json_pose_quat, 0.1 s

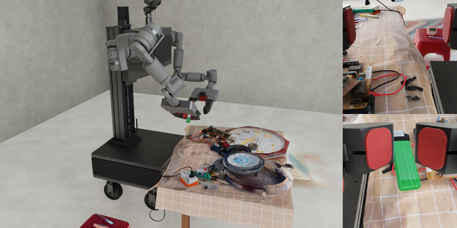R 385 -101 183, 0 83 -56, 100 0 1, 3. L 376 63 177, 0 -98 -18, -100 1 -5, 106. Base. Camera 942 -1819 861, -34 87 -34, 93 37 0
{"right": {"position": [0.385, -0.101, 0.183], "rotation": [0.330, -0.624, -0.625, -0.333], "gripper": 0.003}, "left": {"position": [0.376, 0.063, 0.177], "rotation": [0.441, 0.530, -0.555, 0.465], "gripper": 0.106}, "base": [0.000, 0.000, 0.000]}

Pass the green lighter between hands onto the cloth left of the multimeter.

{"right": {"position": [0.385, -0.103, 0.182], "rotation": [0.329, -0.624, -0.626, -0.332], "gripper": 0.000}, "left": {"rotation": [0.442, 0.530, -0.554, 0.465]}, "base": [0.000, 0.000, -0.001]}
